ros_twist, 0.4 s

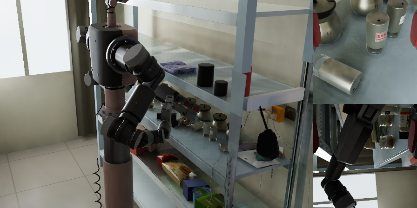R 278 -53 195, 51 85 -9, -9 -5 -99, 106. L 468 0 118, 64 -63 -45, -72 -70 -4, 106. Base. Camera -511 -1642 869, 38 86 -34, 91 -41 0

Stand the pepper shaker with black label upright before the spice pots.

right_twist: {linear: {x: 0.000, y: 0.000, z: 0.000}, angular: {x: 0.00, y: 0.00, z: 0.00}}
right_gripper: {position: 0.106}
left_twist: {linear: {x: 0.000, y: 0.000, z: 0.000}, angular: {x: 0.00, y: 0.00, z: 0.00}}
left_gripper: {position: 0.106}
cmd_vel: {linear: {x: 0.001, y: 0.048}, angular: {z: 0.000}}
